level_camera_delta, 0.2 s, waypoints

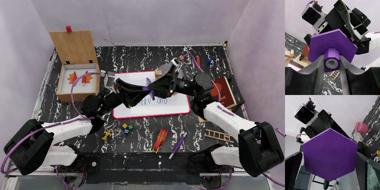R 36 623 400, -97 -9 21, -2 94 33, 91. L 11 627 394, 84 -36 40, 22 -45 -87, 26. Camera 930, 1 86 51, 100 -1 0

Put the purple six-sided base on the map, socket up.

R520502494500500500501 L499496499501500498474
